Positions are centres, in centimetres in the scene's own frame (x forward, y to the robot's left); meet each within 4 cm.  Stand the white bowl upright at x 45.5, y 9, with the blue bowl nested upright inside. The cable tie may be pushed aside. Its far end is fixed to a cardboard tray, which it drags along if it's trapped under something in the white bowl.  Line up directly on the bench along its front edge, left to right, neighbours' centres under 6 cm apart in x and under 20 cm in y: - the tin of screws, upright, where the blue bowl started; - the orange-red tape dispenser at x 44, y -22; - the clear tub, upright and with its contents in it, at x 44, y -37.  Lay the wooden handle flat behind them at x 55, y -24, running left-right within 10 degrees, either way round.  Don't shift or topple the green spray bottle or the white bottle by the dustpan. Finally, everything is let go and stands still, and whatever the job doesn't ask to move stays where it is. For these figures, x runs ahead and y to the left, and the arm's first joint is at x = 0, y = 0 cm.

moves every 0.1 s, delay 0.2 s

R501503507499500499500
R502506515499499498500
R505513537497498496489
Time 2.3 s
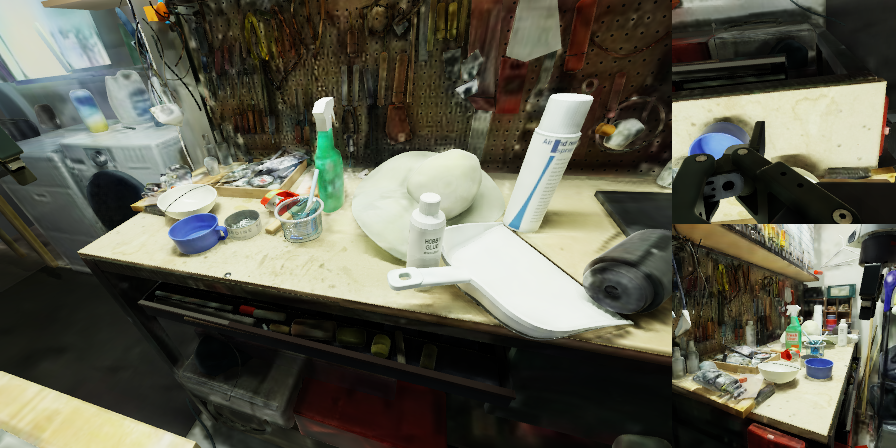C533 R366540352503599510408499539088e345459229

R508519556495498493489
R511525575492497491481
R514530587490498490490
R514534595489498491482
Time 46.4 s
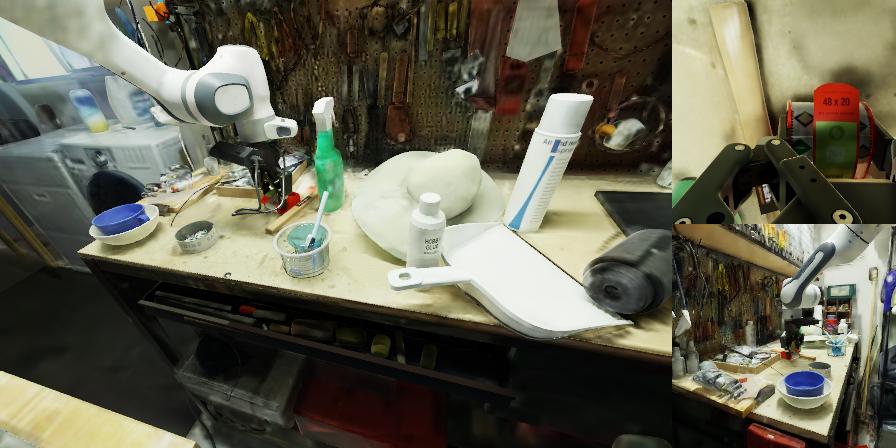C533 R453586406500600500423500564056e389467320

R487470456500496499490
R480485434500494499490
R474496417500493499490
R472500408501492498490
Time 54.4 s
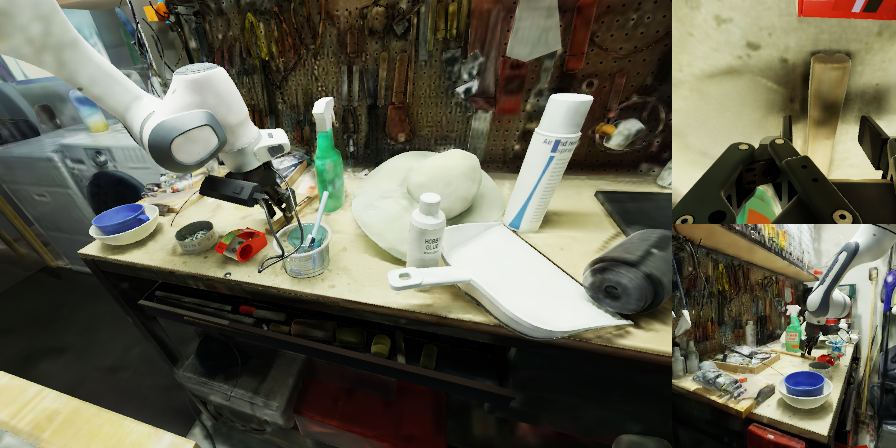C533 R459588391514596524414500550052e387458309

R503505503
R502504503
R501502502
hold
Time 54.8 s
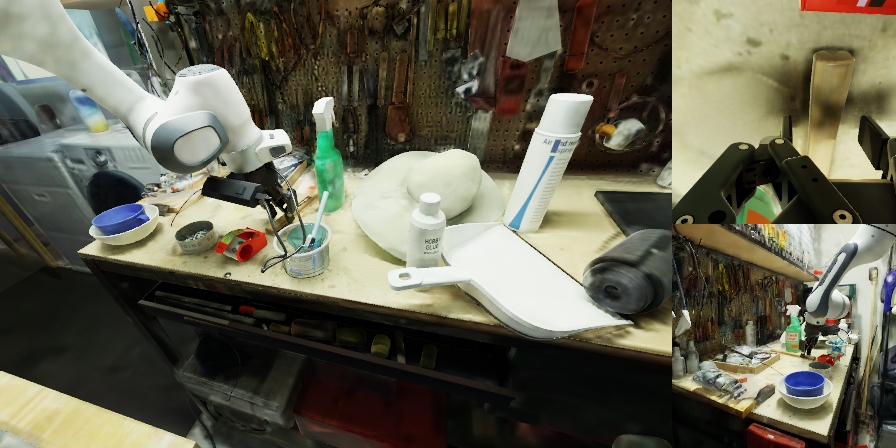C533 R459589392514596524413500550052e387459309

hold
hold
hold
hold
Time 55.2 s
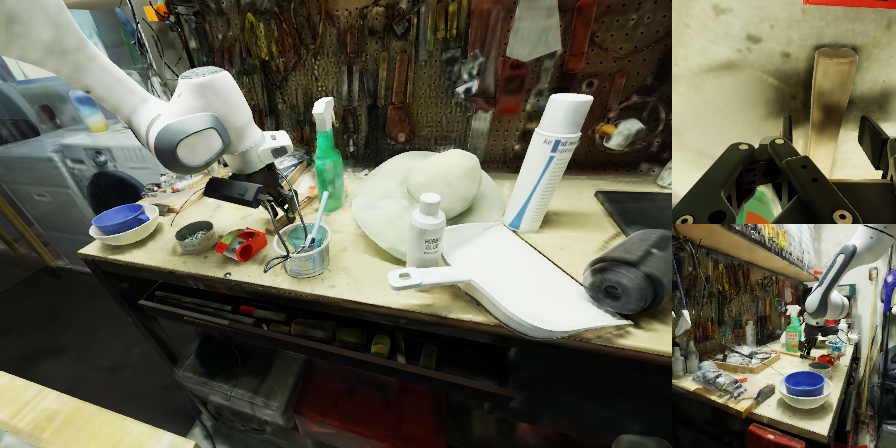C533 R460590392514596524413500549052e388460310

R499499499500500500460
R499498499500500500460
R499498499500500500460
R499498499500500500462
R499498499500500500472
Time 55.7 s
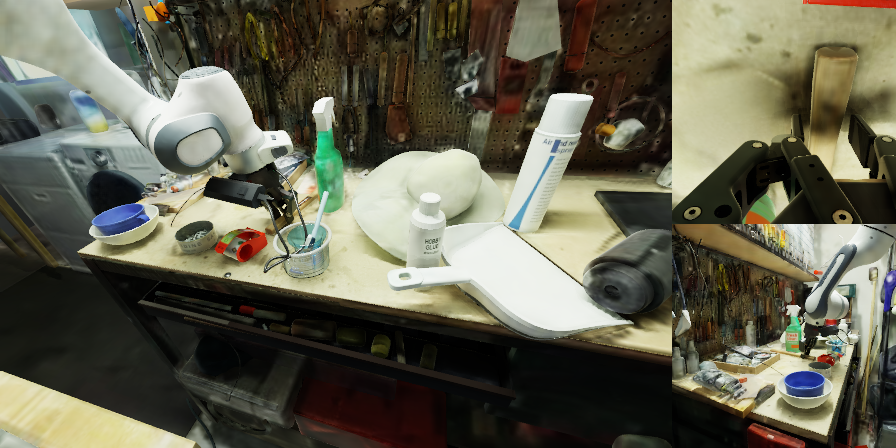C533 R460590392514596524413500549033e388460310

R499498499500500500477
R494492501500500500477
R489486502500500500477
R472471506500503500490
R455458507499507501490
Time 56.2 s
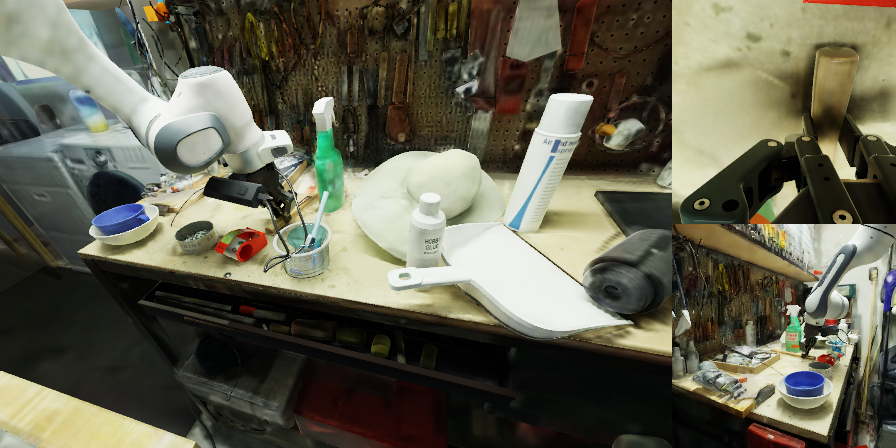C533 R459589393514596524413500549023e387459309

R441462504498518501490
R450472496498518501490
R449483491497524501490
R464493486497520501490
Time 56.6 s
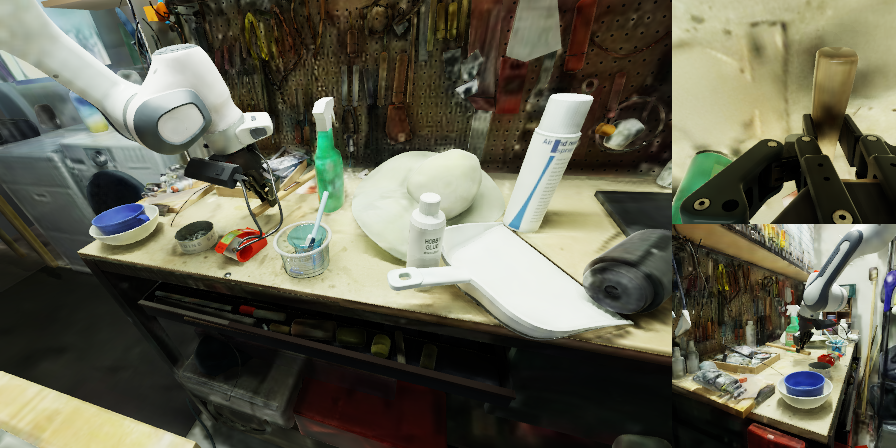C533 R449580399516595525417499555023e380455307

R462497487497526501490
R472498487497521501490
R462498489497528500490
R456497490497534500490
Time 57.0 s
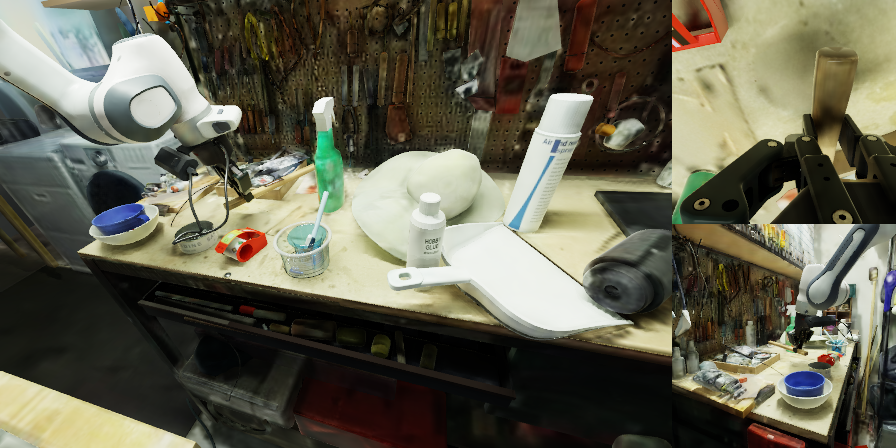C533 R437577399519596522430498571023e374452303

R449497491497541500490
R456498491498544499490
R469498489498545499490
R500501486498545498490
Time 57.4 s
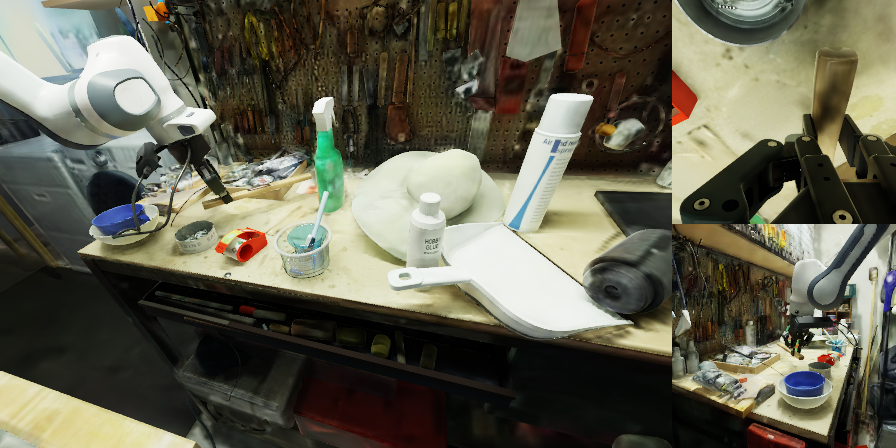C533 R423577400523596514455498589023e370451302

R526502485497545497490
R547508485497543497490
R557516488497540497490
R548529493497530497490
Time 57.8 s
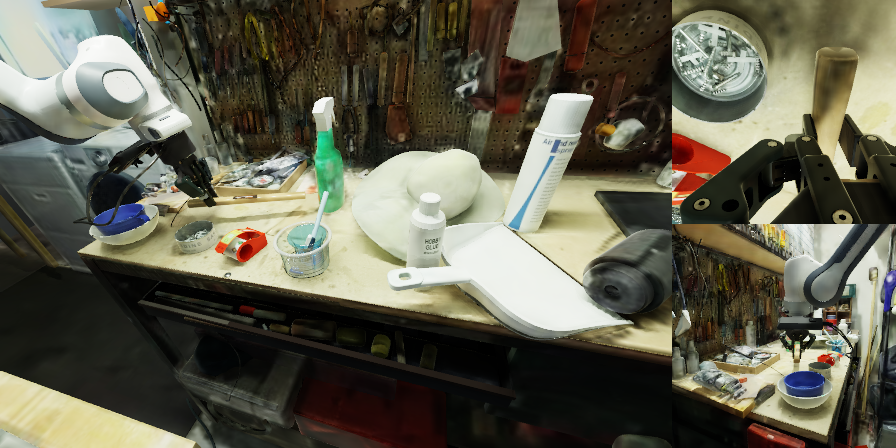C533 R421577396525597502502498600023e368451304

R537539497496520498490
R522537500496512498490
R513530503497508499490
R509518504499505498490
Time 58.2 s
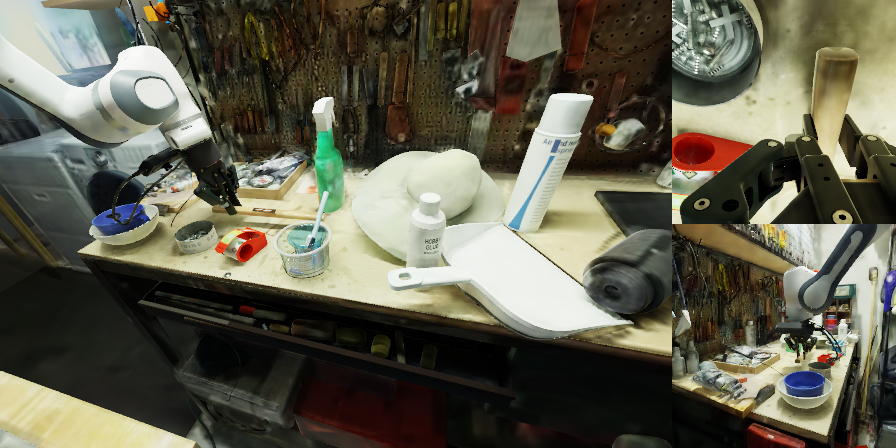C533 R432585393525597494524500597023e371455311

R508509504500504498490
R507503503500503498490
R507502502500503498490
R506502501500503499490
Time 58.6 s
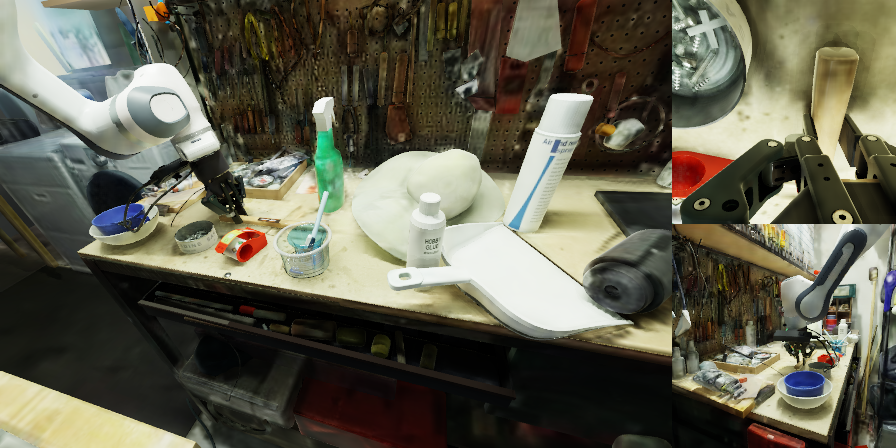C533 R433589394525596493526500597023e372457315

R506503500500503499490
R506503500
R504502500
R503501501
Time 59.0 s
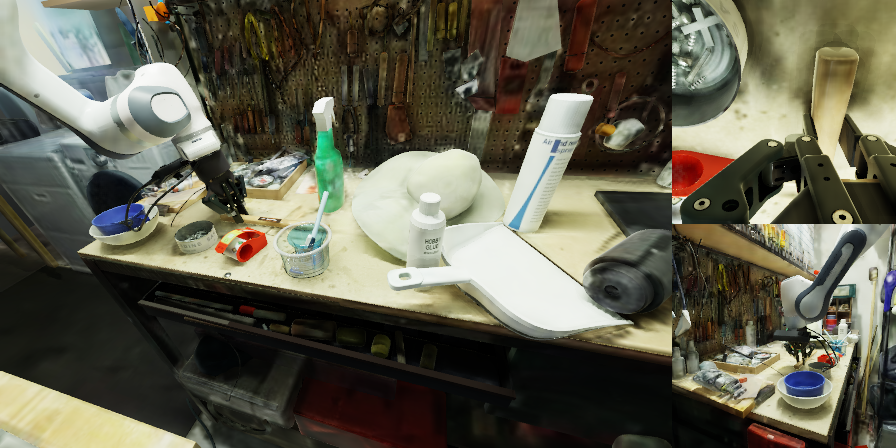C533 R433589394526596493528500596023e372458315

R501500501
hold
hold
hold
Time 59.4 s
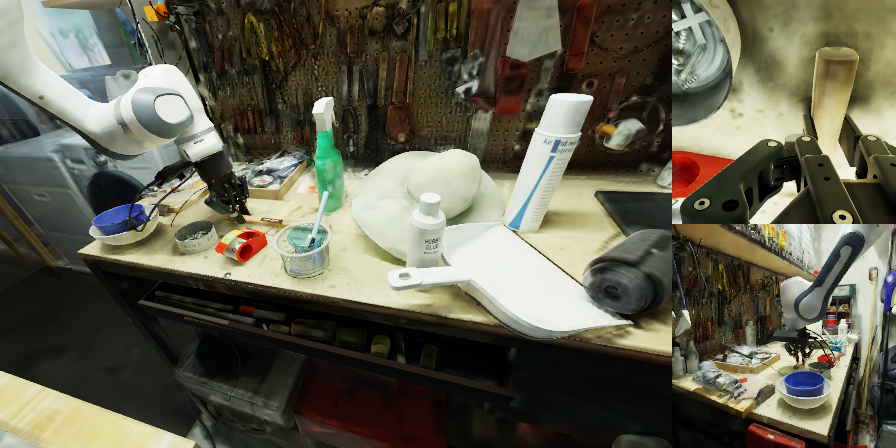C533 R434590395526596492529500596023e372458316

hold
R499499499499500500522
R499499499499500500522
R498493499499500500522
R496487500499500500514
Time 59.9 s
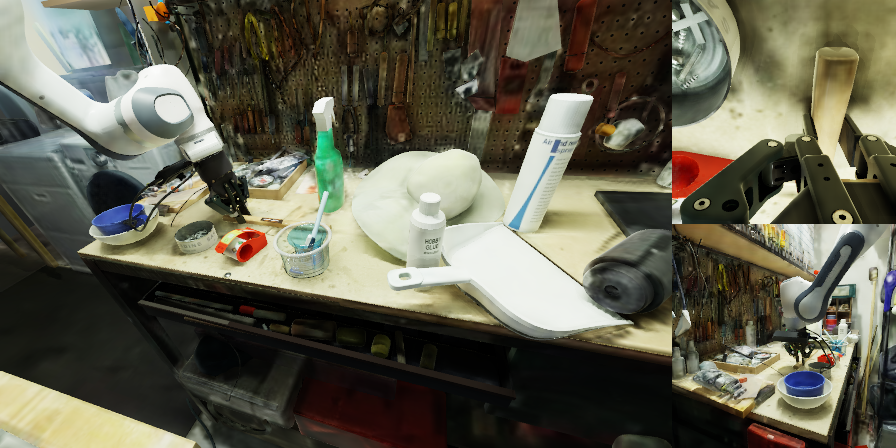C533 R434590395526596492529500596027e372458316

R491469499499500500507
R486452498
R482433494499500500521
R481422488499500500517
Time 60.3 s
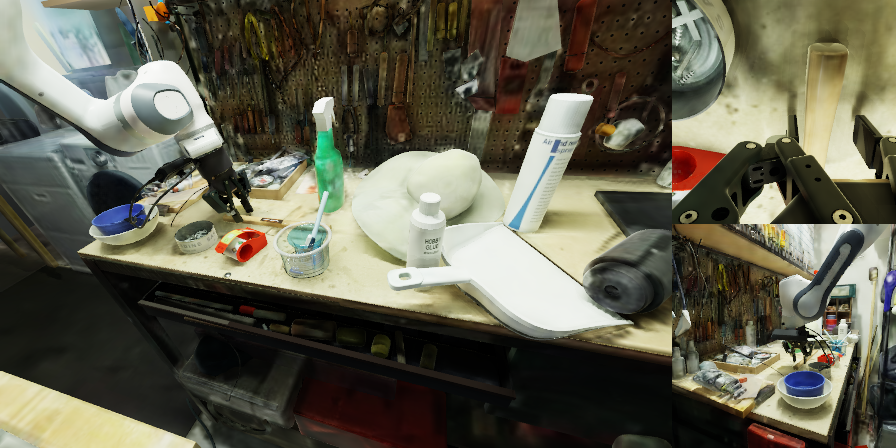C533 R434585396527596492529500596049e372457313

R484426483499500500531
R487435479499499500521
R491453480499499500519
R493469482498498500510
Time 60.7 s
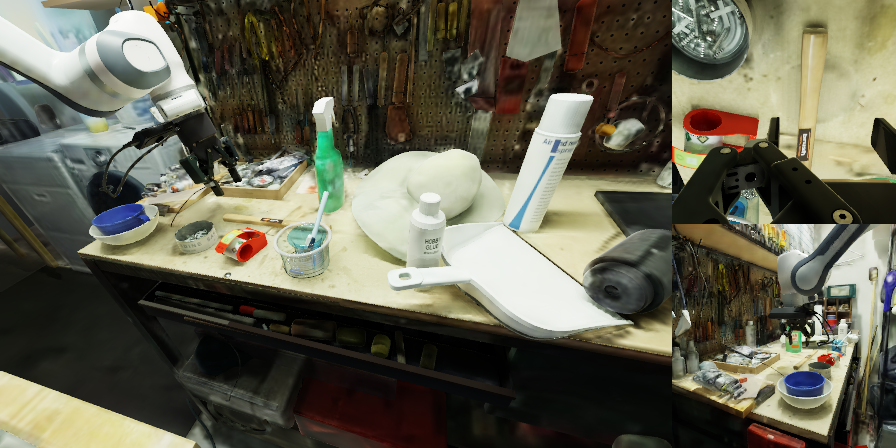C533 R430564395526596493530499595079e369451304

R493484485498498500506
R494494488498497500500
R494499489498497500500
R494499490497497500500
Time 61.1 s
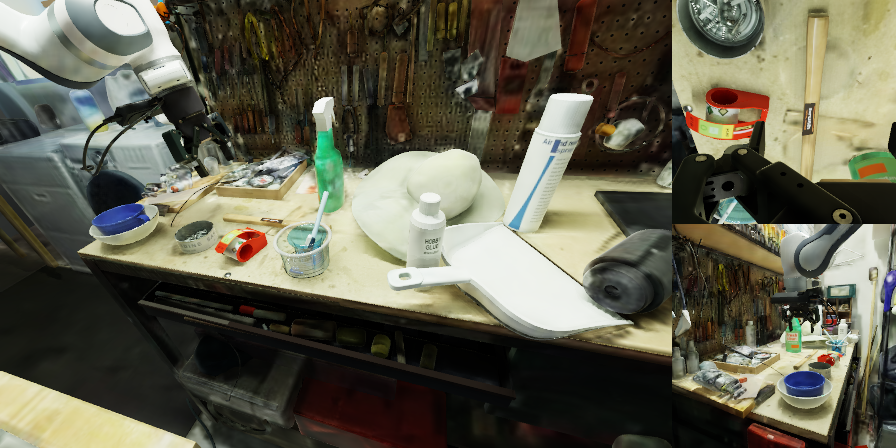C533 R430557393526596493531498595088e368449297

R494499491498497500500
R494498491498497500500
R495498492498497500500
R496497494
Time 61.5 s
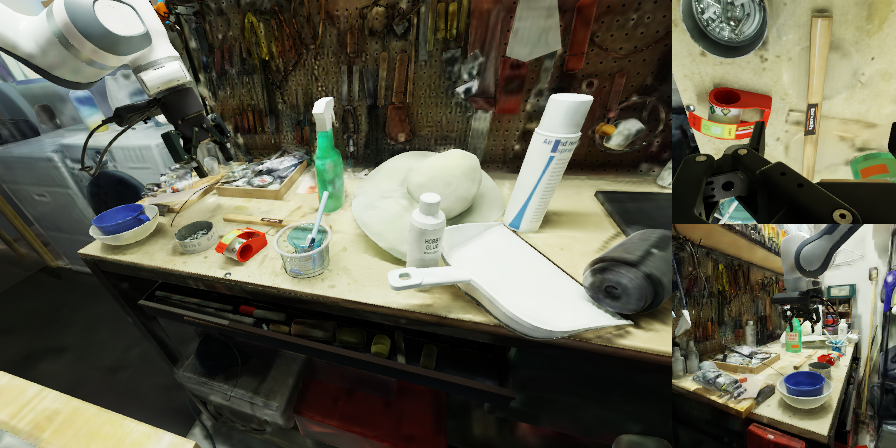C533 R430557393526596493530499595088e368449297

R498498496
R499499498
hold
hold
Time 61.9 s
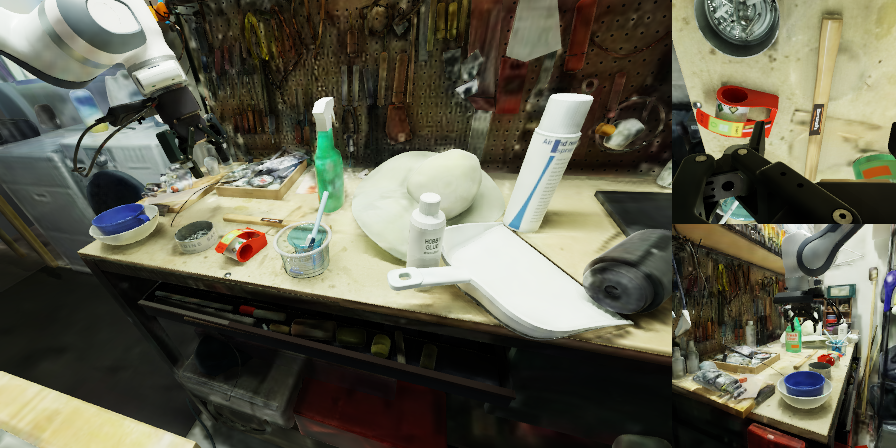C533 R428556391527596492528500596088e367448295

hold
hold
hold
hold
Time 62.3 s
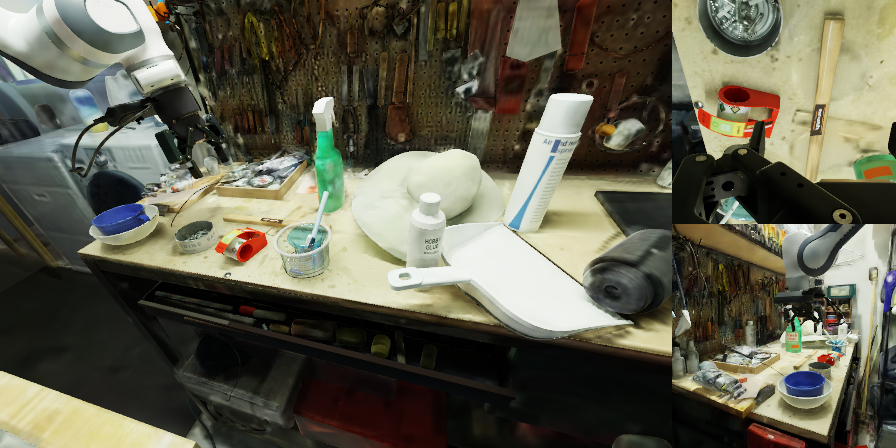C533 R428556391526596492528500596088e367448295

hold
hold
hold
hold
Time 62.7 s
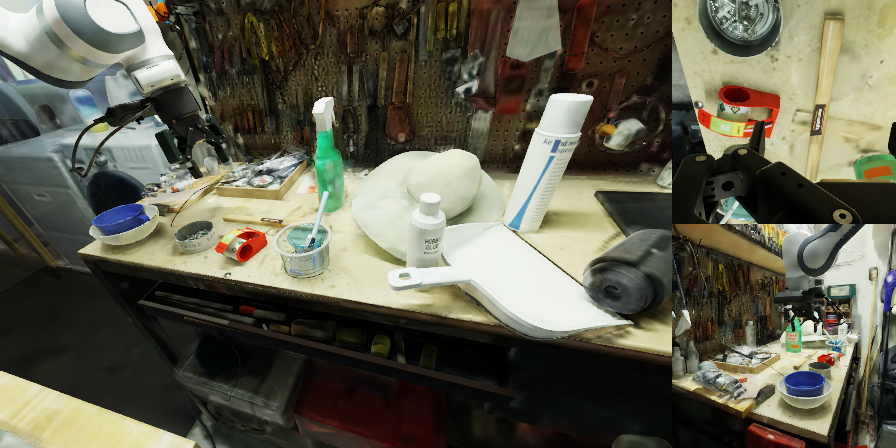C533 R428556391526596492528500596088e367448295

hold
hold
hold
hold
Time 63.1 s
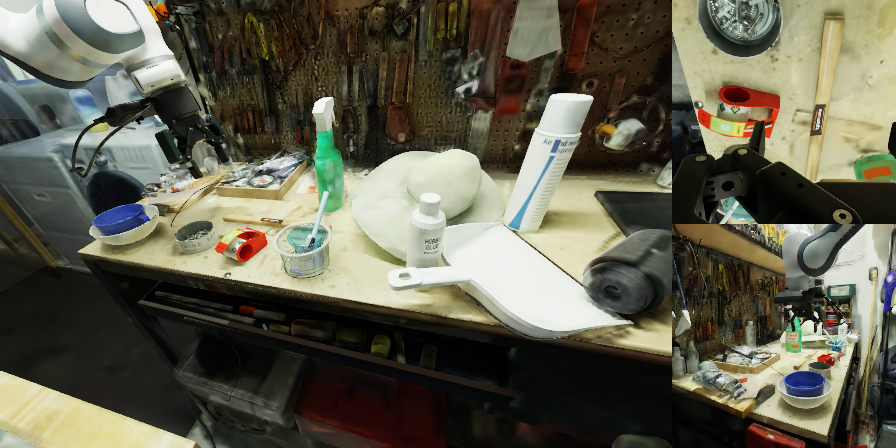C533 R428556391526596492528500596088e367448295

hold
hold
R501500502
R501499502
R501499502
done
